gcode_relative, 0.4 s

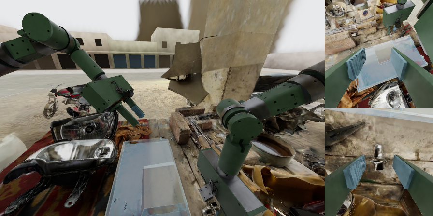R 300 -156 33, 1 1 -100, 97 25 1, 50. L 442 81 251, -12 -63 -76, -99 17 1, 48. Base. Camera 132 -3 430, 91 0 -42, 0 -100 0

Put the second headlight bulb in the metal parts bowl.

T1 G91 G1 X0.3 Y0.2 Z-6.4 A0.0 B0.0 C0.0 S50.6
T2 G91 G1 X0.0 Y0.0 Z0.0 A0.0 B0.0 C0.0 S47.4
